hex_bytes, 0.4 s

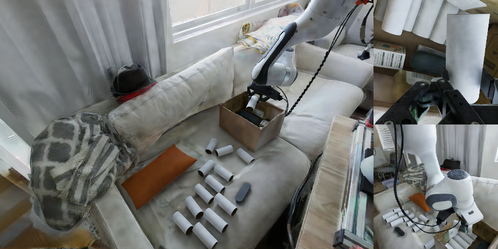R 352 665 852, -16 97 20, -85 -24 47, 43. Camera 1071, -4 70 71, 100 6 0

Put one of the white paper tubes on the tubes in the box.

81F8BFCFD76E7C6AEBF5F
